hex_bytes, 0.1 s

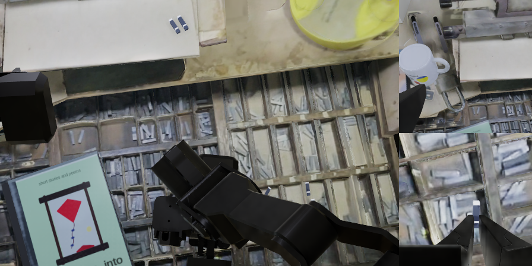R 15 890 165, -9 99 10, 8 -9 99, 3. L -225 521 240, -2 65 76, 100 -2 4, 86. Camera 797, 0 94 33, 100 0 0

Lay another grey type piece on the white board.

8037FB7F6800800800FFF800800800800800800000
